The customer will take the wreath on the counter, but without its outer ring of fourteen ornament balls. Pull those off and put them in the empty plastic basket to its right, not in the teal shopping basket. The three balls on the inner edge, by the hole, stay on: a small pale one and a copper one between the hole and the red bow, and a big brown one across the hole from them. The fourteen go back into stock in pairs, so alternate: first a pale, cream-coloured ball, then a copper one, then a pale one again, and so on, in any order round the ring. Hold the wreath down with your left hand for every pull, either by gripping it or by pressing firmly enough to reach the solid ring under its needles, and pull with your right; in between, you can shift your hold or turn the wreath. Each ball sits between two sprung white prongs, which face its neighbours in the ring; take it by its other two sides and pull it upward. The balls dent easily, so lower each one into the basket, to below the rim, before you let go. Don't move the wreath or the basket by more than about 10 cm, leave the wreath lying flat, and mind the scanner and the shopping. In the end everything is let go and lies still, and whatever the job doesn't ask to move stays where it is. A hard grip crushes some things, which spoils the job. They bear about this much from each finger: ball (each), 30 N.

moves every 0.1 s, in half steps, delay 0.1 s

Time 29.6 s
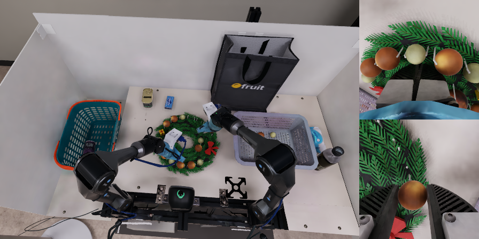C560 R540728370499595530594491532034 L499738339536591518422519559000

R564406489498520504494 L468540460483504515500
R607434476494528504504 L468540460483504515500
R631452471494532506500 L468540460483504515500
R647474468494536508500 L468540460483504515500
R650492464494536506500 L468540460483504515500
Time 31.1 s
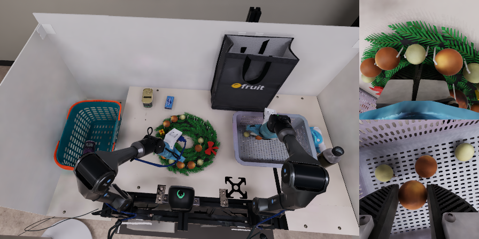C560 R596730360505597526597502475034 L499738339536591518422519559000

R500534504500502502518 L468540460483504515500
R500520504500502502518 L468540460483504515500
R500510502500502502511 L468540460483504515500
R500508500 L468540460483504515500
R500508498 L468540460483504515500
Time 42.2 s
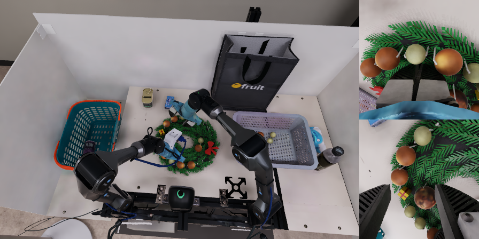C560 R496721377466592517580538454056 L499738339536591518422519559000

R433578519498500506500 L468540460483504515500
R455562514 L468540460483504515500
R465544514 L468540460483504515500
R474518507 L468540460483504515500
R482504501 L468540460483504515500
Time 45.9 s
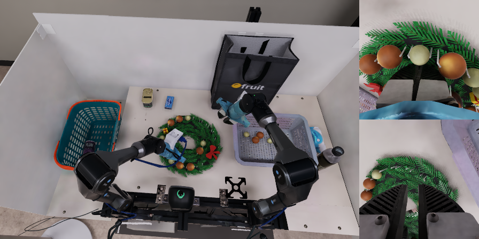C560 R553706370478593530576536446012 L500738339536591518422519560000

R673506471499506480504 L464540462483502515500
R671506469499504480504 L464540462483502515500
R669506467499504480504 L464540462483502515500
R667506467497504480504 L464540462483502515500
R663512468497504480504 L464540460483502515500
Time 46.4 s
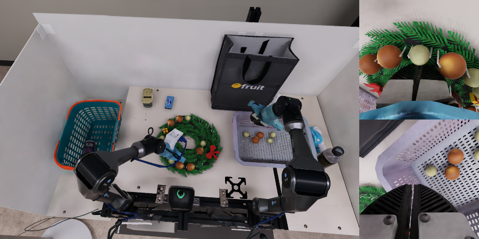C560 R588706367490594533576529442001 L500738339536591518422519560000

R659520468497504482500 L464540460483502515500
R637546473495502484500 L464540462483502515500
R617572480493502486500 L464540462483502515500
R579604486489502491500 L464540462483502515500
R555626487488504495500 L464540462483502515500
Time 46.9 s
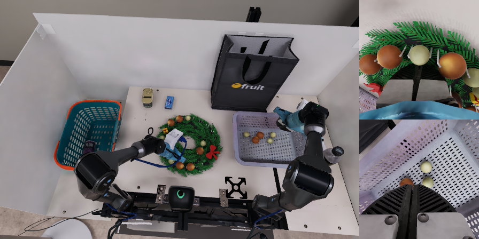C560 R615710363500594533576522438000 L500738339536591518422519560000

R529622488490502497500 L464540460483502515500
R515612489492500496500 L464540460483502515500
R510584493494500496500 L464540462483502515500
R508564494 L464540462483502515500
R504540494498498498540 L464540462483502515500
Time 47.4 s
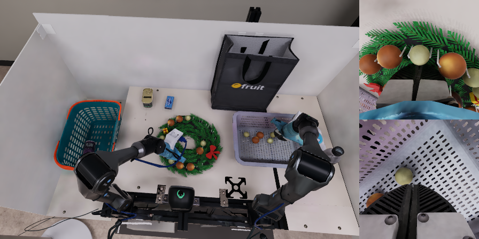C560 R621732362503596528574517435000 L500738339536591518422519560000

R502524494498498498540 L464540460483502515500
R500514494498496500539 L464540462483502515500
R500510492498498500519 L464540462483502515500
R500510492498498500506 L464540462483502515500
R498510492 L464540462483502515500
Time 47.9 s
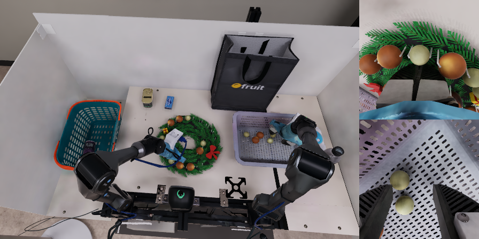C560 R622736362504596528575516435050 L500738339536591518422519560000

R498510492 L464540460483502515500
R498508492 L464540460483502515500
R500506494 L464540460483502515500
R500504498 L464540462483502515500
L464540462483502515500
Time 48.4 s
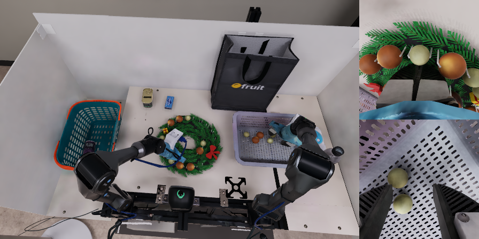C560 R621737361503596527575515436051 L500738339536591518422519560000

L464540462483502515500
L464540462483502515500
R502476500 L464540460483502515500
R500454500 L464540460483502515500
R496412500500500502500 L464540462483502515500
R492376502500500504500 L464540462483502515500
R464372504500498506506 L464540462483502515500
R436382503498498508506 L464540460483502515500
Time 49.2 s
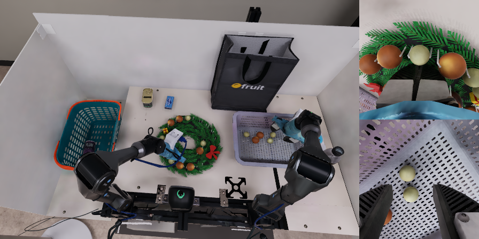C560 R620728362501596526576516436051 L500738339536591518422519560000

R390414508497498512500 L464540460483502515500
R358438511497496512500 L464540462483502515500
R341462514497496514500 L464540462483502515500
R335476515497498514500 L464540462483502515500
R335482517497498514500 L464540460483502515500
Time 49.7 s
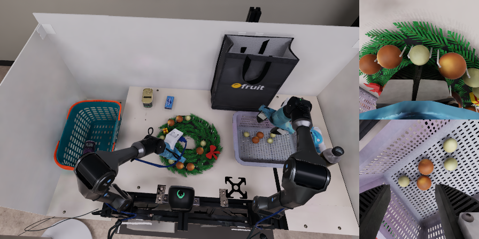C560 R596712365493597524576521439056 L500738339536591518422519560000

R335484517499500516500 L464540460483502515500
R335488519499498516500 L464540462483502515500
R335492519497498516500 L464540462483502515500
R333492523497498516500 L464540462483502515500
R329492525497500518500 L464540460483502515500
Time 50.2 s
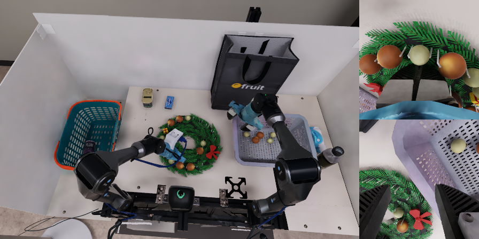C560 R565712368484596522576526440056 L500738339536591518422519560000

R329492525499500518500 L464540460483502515500
R329494523499500518500 L464540462483502515500
R329500525499498518500 L464540462483502515500
R329504525499498518500 L464540462483502515500
R331516527499498518500 L464540460483502515500
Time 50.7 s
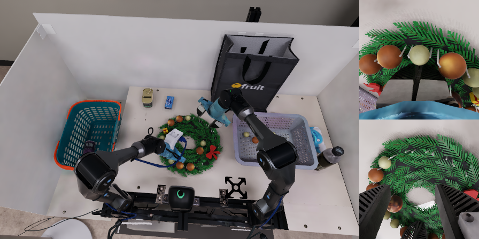C560 R527713373473594519574533442056 L500738339536591518422519560000

R333524527499498516500 L464540460483502515500
R351542526499500516500 L464540462483502515500
R369558525499500514500 L464540462483502515500
R405566523501500510500 L464540462483502515500
R433568521500500508500 L464540462483502515500
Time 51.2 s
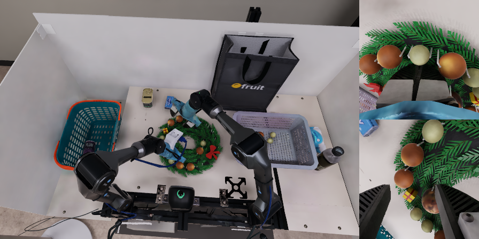C560 R497725378465592516573538442056 L500738339536591518422519560000

R455552518502502506500 L464540462483502515500
R465536516502502506500 L464540460483502515500
R475512511 L464540462483502515500
R480494505 L464540460483502515500
R484486503 L464540460483502515500
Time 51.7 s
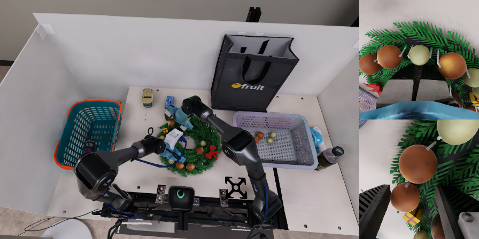C560 R491737381464592516572538442056 L500738339536591518422519560000

R486486501 L464540462483502515500
R488486501 L464540462483502515500
R488486501 L464540462483502515500
R490488501 L464540462483502515500
R494492500 L464540462483502515500
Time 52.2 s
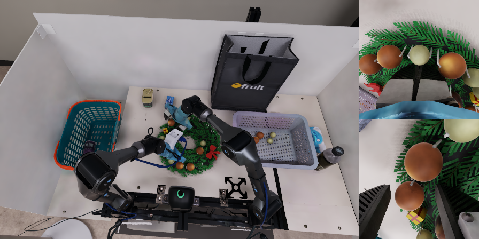C560 R490736381463591517571539442056 L500738339536591518422519560000

R498496500 L464540460483502515500
L464540460483502515500
L464540462483502515500
R502498498500500500494 L464540462483502515500
R502498498500500500494 L464540462483502515500
R502498498500500500488 L464540462483502515500
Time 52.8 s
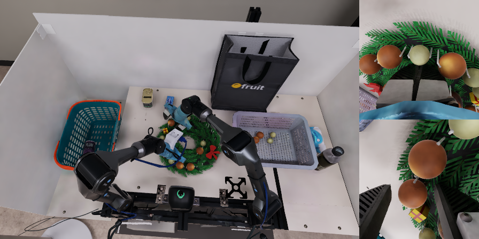C560 R489736381462591517571540442053 L500738339536591518422519560000

R502496498500500500488 L464540460483502515500
R502490498500500500488 L464540460483502515500
R502484498500500500488 L464540462483502515500
R512460493502500500488 L464540462483502515500
R521434489502500500488 L464540462483502515500
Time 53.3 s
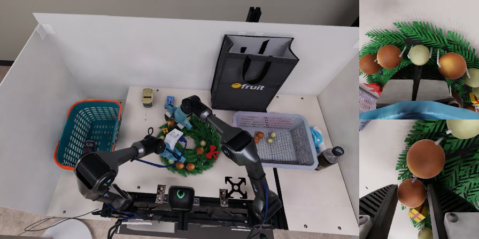C560 R489736381463591516571540442037 L500738339536591518422519560000

R547394480506500502494 L464540460483502515500
R569356472510502503494 L464542460483502515500
R602354463510504499494 L462546462481502517500
R628378467512506495488 L464540464483502515500
R659440472505506488494 L464540464483502515500
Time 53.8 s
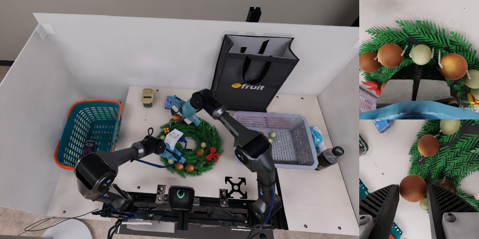C560 R499713377460589523569545443034 L500738338537591518422519560000

R677484475501506482488 L462540464483502515500
R683506479501506478494 L464540464483502515500
R681510479501506478494 L462540464483502515500
R679508477501506478494 L462540464483502515500
R679506477501506478504 L462540464483502515500
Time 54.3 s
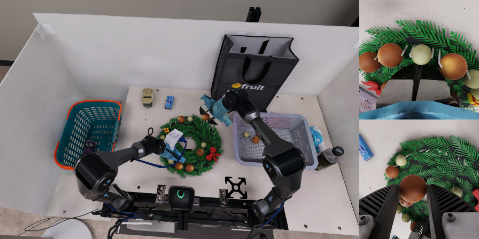C560 R530706373469591527569541440034 L500738338537591518422519560000

R679508475501506478500 L462540464483502515500
R679508475501504478500 L462540464483502515500
R679508473501504478500 L462540464483502515500
R679508471499504476500 L462540464483502515500
R677508469499504476500 L462540464483502515500
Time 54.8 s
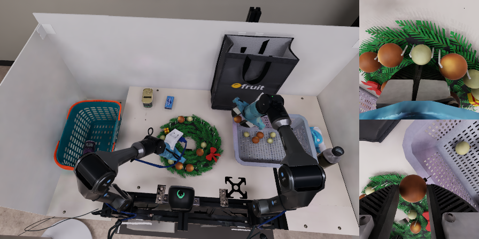C560 R566705370481593531569535437034 L500738338537591518422519560000

R677508469497504478500 L462540464483502515500
R675512469497504478500 L462540464483502515500
R673516467497504480500 L462540464483502515500
R651542470495504482500 L462540464483502515500
R633568475493502484500 L462540464483502515500
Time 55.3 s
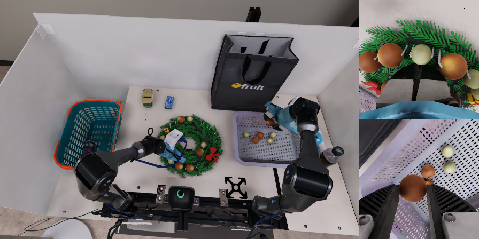C560 R605706365497594534569527433034 L500738338537591518422519560000

R595604483489502489500 L462540464483502515500
R567628489488502493500 L462540464483502515500
R540628492488502495500 L462540464483502515500
R522618493490500497500 L462540464483502515500
R514592495494500496500 L462540464483502515500
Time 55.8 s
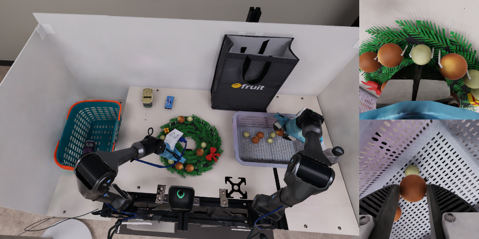C560 R619724362502596529569520430034 L500738338537591518422519560000

R510572495 L462540464483502515500
R508546496498498498518 L462540464483502515500
R506526496498496498518 L462540464483502515500
R504516496498498498512 L462540464483502515500
R504512494 L462540464483502515500
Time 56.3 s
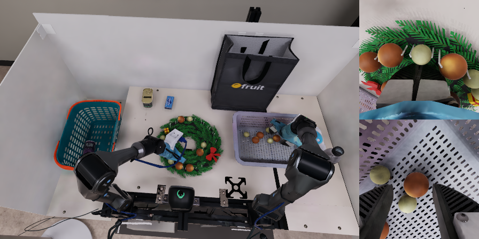C560 R621736362503596528569518430049 L500738338537591518422519560000

R502512494 L462540464483502515500
R502512492 L462540464483502515500
R502512494 L462540464483502515500
R502508496 L462540464483502515500
R502504498 L462540464483502515500
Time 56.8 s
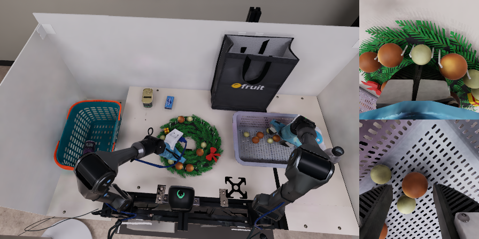C560 R621737362503596527569518430051 L500738338537591518422519560000

L462540464483502515500
L462540464483502515500
L462540464483502515500
R500478500 L462540464483502515500
R500458500 L462540464483502515500
R496418500502504504500 L462540464483502515500
R494380504506508506500 L462542464483502515500
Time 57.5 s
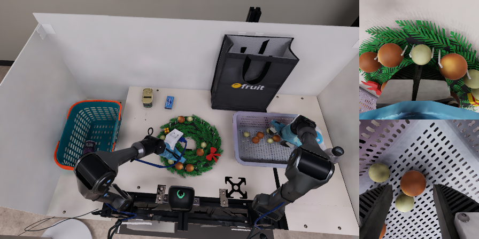C560 R621735361503597526569517430051 L500738338537591518422519560000

R468372510508514508500 L462540464483502515500
R443382513509518512500 L462540464483502515500
R399412519505522520500 L462540464483502515500
R367432523501522524500 L462540464483502515500
R345458528497526528500 L462542464483502515500
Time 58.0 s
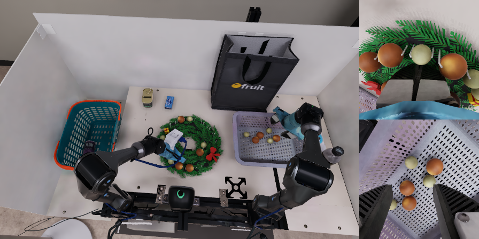C560 R614716364501595530561523424051 L500738338537591518422519560000

R337472528496528530500 L462540464483502515500
R337482530496530532500 L462540464483502515500
R337488530494530532500 L462540464483502515500
R335492531494530534500 L462540464483502515500
R333492531492530534500 L462540464483502515500
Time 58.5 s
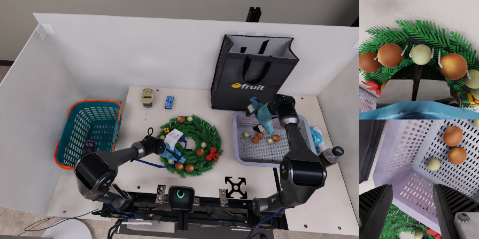C560 R580711371488595528538530413051 L500738338537591518422519560000

R333496531492532534500 L462540464483502515500
R334498535494532534500 L462540464483502515500
R334504539494530534500 L462540464483502515500
R334508541494530532500 L462540464483502515500
R338520542494528530500 L462540464483502515500
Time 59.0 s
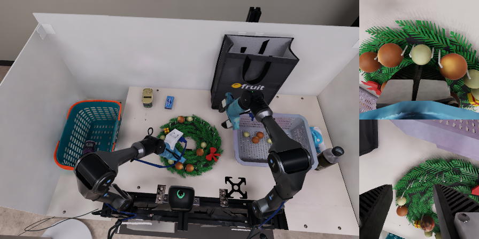C560 R547714377475593526513530405051 L500738338537591518422519560000

R342532542491528528500 L462540464483502515500
R364550541489526523500 L462540464483502515500
R382564540487524519500 L462540464483502515500
R416568534491516512500 L462540464483502515500
R439566527492510508500 L462540464483502515500
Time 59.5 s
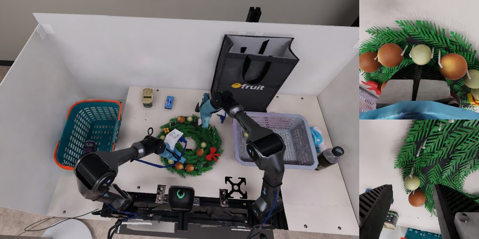C560 R520727385468592524492522403051 L500738338537591518423519560000

R459550522496504506500 L462542464483502517500
R467534518 L462540464483502515500
R475512511 L464540464483500515500
R478496507 L464540464483502515500
R482486505 L462540464483502515500
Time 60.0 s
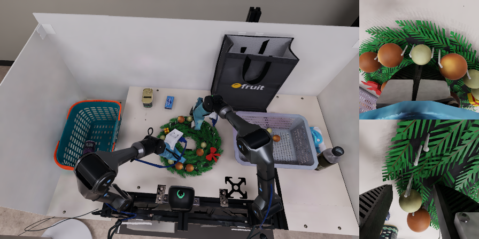C560 R515738388467592522489519402051 L500738338537591518423519560000

R484486503 L464540464483502515500
R486486501 L462540464483502515500
R486488501 L462540464483502515500
R488490501 L462540464483502515500
R492492500 L462542464483502515500
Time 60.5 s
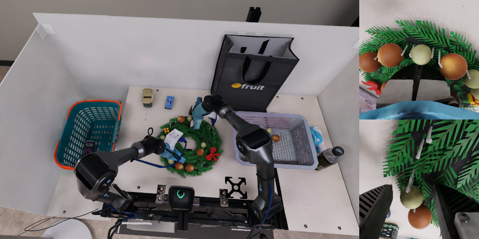C560 R513738389466591522488520403051 L500738338537591518423519560000

R498496500 L462540464483502515500
L462540464483502515500
L462540464483502515500
L462540464483502517500
R502500498500502500494 L462540464483502515500
R504500498500502500494 L464540464483500515500
R502498500500500500488 L464540464483502515500
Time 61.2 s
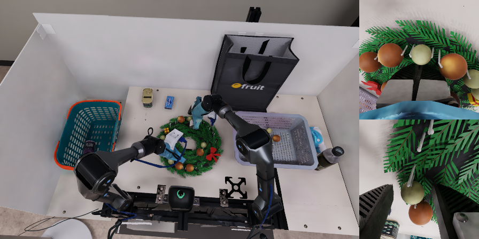C560 R512737389465591523488520403047 L500738338537591518423519560000

R502498498500500498488 L462540464483502515500
R502492498500500498488 L464540464483502515500
R502484500500500500488 L464540464483502515500
R512462491502500500488 L462540464483502515500
R521440485502498500488 L462540464483502515500
